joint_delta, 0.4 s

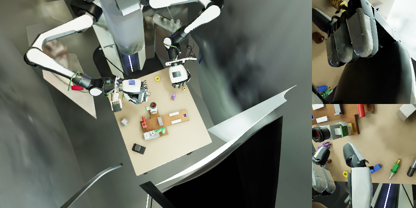R joints -34 -44 39 -39 38 -76, 372 -53 147, 4 39 -92, -15 -91 -39, 24, tips 43 98 65, 46 48 71, 22 75 5, 35 74 -9, 46 75 -28. L joints 61 -57 25 118 69 -47, 290 204 5, -7 -23 -97, 97 -22 -2, 27, tips 39 -100 72, 39 -47 74, 22 -73 14, 36 -74 -2, 51 -73 -16. Camera 766 -135 1452, -26 10 -96, 37 93 0

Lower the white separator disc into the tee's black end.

R429495547461658462506t500499500i500501500 L500500500500500500505t500500500i500500500
